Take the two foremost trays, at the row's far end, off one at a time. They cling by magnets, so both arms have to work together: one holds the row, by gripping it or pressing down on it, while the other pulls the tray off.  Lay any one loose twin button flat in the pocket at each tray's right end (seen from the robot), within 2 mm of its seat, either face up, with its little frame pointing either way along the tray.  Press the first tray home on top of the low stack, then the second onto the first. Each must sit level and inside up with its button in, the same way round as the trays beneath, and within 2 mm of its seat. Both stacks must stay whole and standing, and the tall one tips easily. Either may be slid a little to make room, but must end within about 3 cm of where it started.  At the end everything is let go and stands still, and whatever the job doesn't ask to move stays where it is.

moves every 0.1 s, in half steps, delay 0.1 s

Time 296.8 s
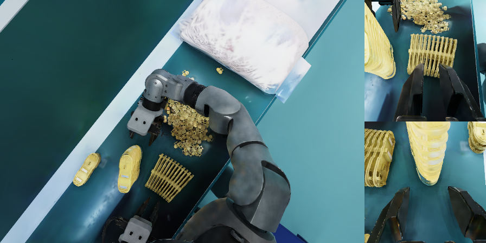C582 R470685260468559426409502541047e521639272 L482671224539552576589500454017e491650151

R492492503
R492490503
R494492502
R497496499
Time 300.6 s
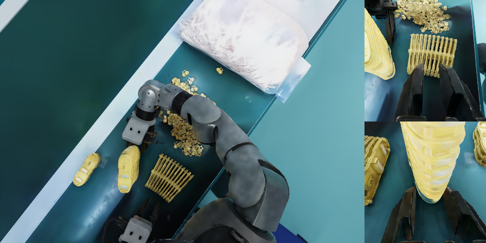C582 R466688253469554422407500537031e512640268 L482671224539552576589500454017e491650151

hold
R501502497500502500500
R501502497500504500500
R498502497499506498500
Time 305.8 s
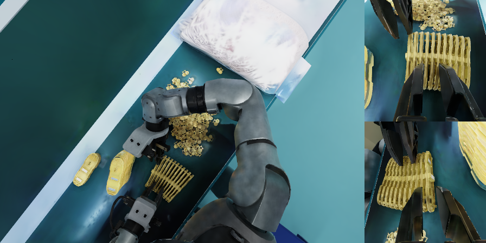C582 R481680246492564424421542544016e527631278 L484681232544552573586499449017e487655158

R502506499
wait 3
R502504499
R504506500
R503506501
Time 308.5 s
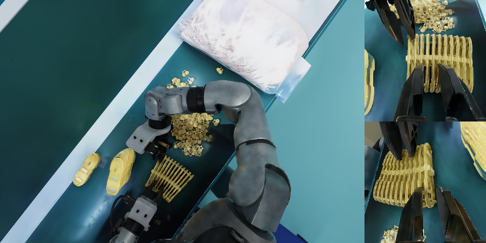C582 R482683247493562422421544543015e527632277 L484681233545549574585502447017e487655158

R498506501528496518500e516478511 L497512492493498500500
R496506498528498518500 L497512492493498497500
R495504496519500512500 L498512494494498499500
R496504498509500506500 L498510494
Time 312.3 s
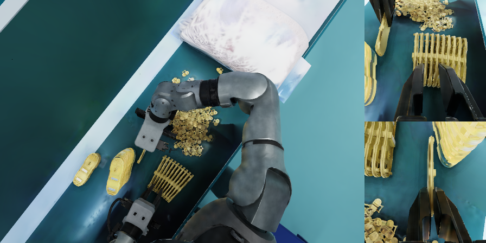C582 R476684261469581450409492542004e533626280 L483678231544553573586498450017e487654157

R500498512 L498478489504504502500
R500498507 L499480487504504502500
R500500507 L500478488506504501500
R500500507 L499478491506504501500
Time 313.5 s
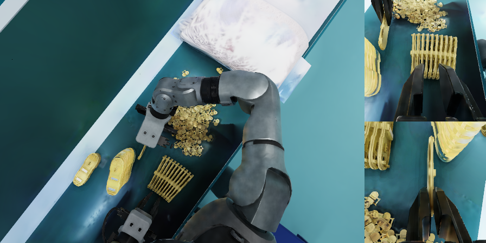C582 R476684263469581450409490541004e533626280 L482674226545553572585499447017e486652154

L501496502
hold
hold
hold
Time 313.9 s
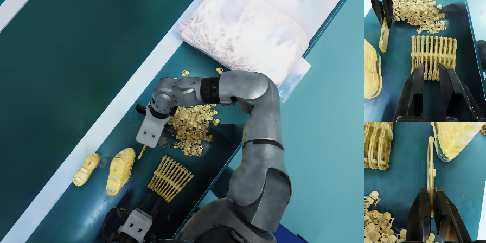C582 R476684263469581450409490541004e533626280 L482673226546552572584500446017e486652154

hold
R500508500
R500516500
R499514498
R500508496
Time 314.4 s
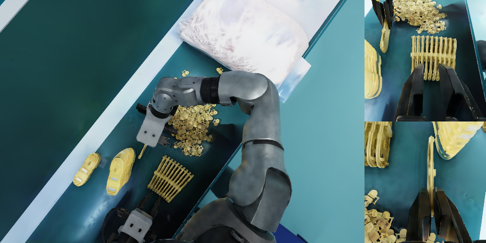C582 R476685263469581450410490542004e533626280 L482673226546552572584500446017e486652154

R514494489499500498527
R529486482499500498527
R539474487499500498518
R537466495
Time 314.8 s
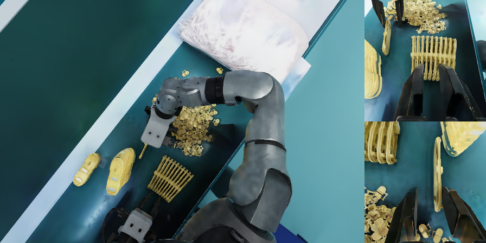C582 R479685263470582452409491541027e535625280 L482673226546552572584500446017e486652154

R536464508497512502494
R535464511496524500494
R528476503494536499500
R523488495494542499500
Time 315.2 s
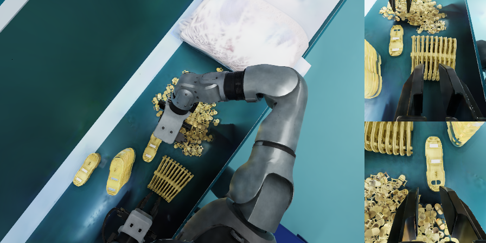C582 R488679266466583455414492550024e544617280 L482673226546552572584500446017e486652154

R521498489494544499500
R522500490496544498500
R524502489495544496500
R526504488495544496500
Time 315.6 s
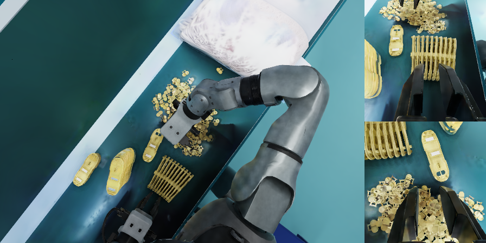C582 R493678266457583465430494571024e550611278 L482673226546552572584500446017e486652154

R527504490495544496500
R527504490495546496500
R530504491495546496500
R531506490494546494500
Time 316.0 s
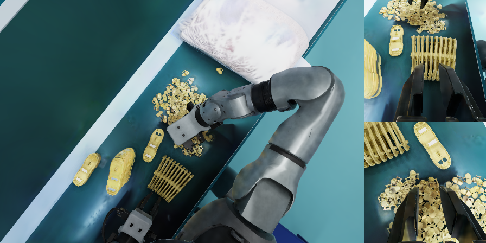C582 R497679265450583477452495587024e553606277 L482673226546552572584500446017e486652154

R533506488494546494500
R535508487494546494500
R535508487494546494500
R535508487493546493500
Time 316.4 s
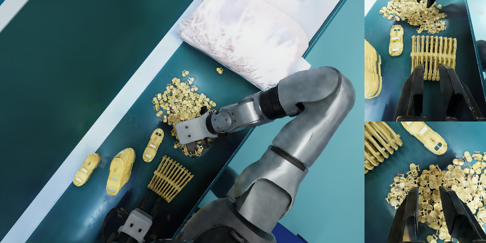C582 R502679265447584491477497597024e555603275 L482673226546552572584500446017e486652154

R537508488493546493500
R539508487493546493500
R539508487493546493500
R539508487493546493500
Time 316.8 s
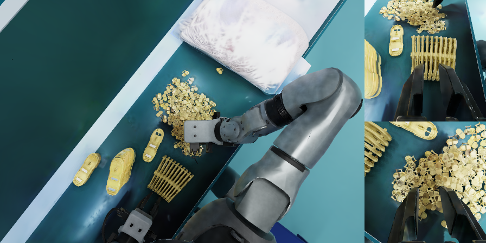C582 R507680265448585504504498600024e556602274 L482673226546552572584500446017e486652154

R541508486493546493500
R541508486493546493500
R538512485493546493500
R535516485492542495500
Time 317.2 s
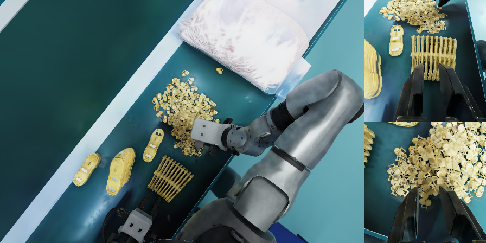C582 R513681265453587517531499595024e557603274 L482673226546552572584500446017e486652154

R528514485492528495500
R522516486494516494500
R519518488496508493500
R517524487494506494500
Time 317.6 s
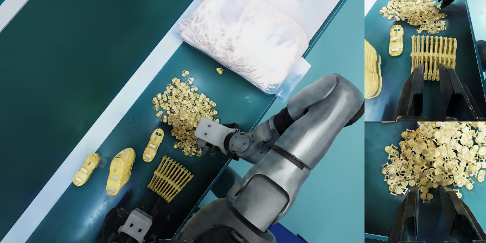C582 R515682265456587522544500590024e558605273 L482673226546552572584500446017e486652154

R519524488496504493500e515522490
R517524487496504493500e517522489
R511516491
R504508495
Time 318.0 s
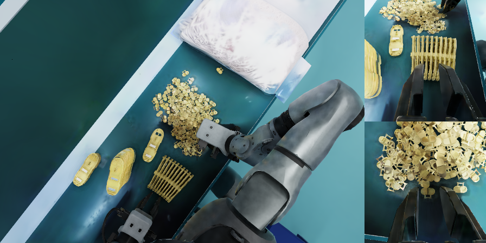C582 R517686264458588523548500588024e560609272 L482673226546552572584500446017e486652154

R511508491
R511506488
R510506486
R510506486
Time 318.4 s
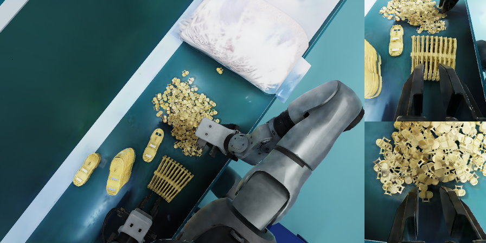C582 R516686264458588523548499588024e560610272 L482673226546552572584500446017e486652154

R509506487
R506502491
R504502495
hold
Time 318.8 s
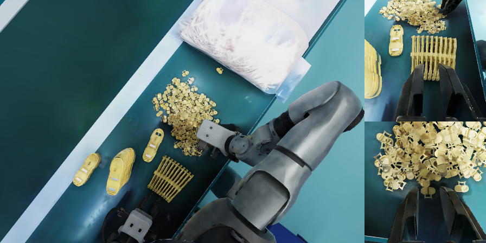C582 R517687263459589522548500588024e561610272 L482673226546552572584500446017e486652154

hold
hold
R502508499498502501500
R502514499
R501516502
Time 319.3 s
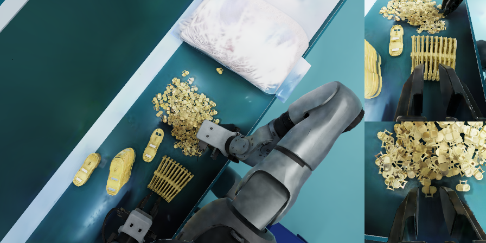C582 R517687263459589522548501588024e561611271 L482673226546552572584500446017e486652154

R502514503
R502510503
R501506502
R500504500501502502489
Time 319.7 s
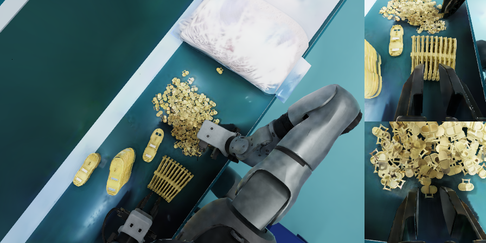C582 R518689263460589522549501587024e561613271 L482673226546552572584500446017e486652154

R499502503501502502489
R499502503501500502494
hold
hold
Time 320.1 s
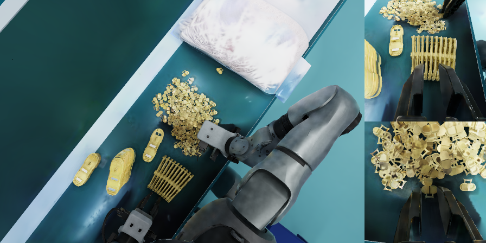C582 R518690262459588522549501587018e562613271 L482673226546552572584500446017e486652154

hold
R502478503502500499506
R501454502
R485446498498486501500
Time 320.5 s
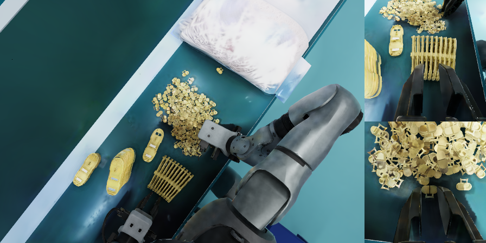C582 R519688263460589523548499588018e561611271 L482673226546552572584500446017e486652154

R467454493495474503500
R461474494495464503500
R462488493496460500500
R465496494497458499500
